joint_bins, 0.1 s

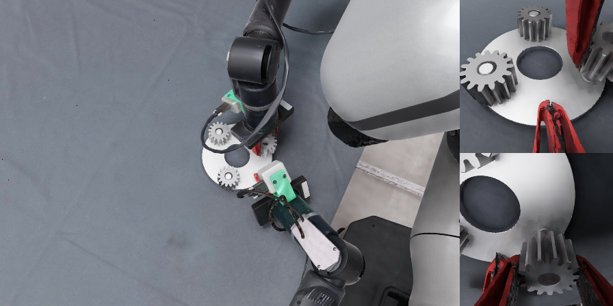R joints 12 150 -54 -20 -88 118, 253 -91 50, -21 8 -98, -35 -94 0, 42. L joints 34 159 -54 129 74 -63, 238 -33 17, 74 -45 -49, -52 -85 0, 0. Camera 179 217 814, 16 -32 -93, -90 -44 0

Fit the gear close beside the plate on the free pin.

128 129 127 128 128 127 72 128 128 128 128 128 128 0
